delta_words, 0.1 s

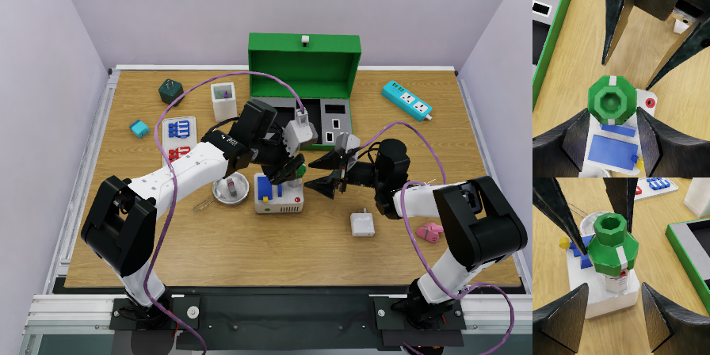R 111 826 479, -97 9 23, 23 0 97, 53. L 62 802 484, 74 63 24, 30 2 -95, 47. Camera 947, 0 87 49, 100 0 0

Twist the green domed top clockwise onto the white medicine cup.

R left 20 down 24 away 5 cw 2 close 2 L down 8 away 1 tipnear 1 tipleft 1 close 45
